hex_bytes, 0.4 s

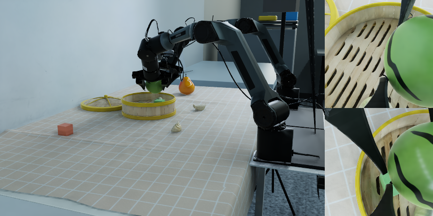R -13 243 1397, -41 79 -46, -79 -6 61, 67. L -35 248 1344, 7 70 71, 99 2 -12, 68. Camera 368, 0 24 97, 100 1 0

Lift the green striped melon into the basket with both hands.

7B59C591B7677FB7945D87A962F91886C85C8825CA
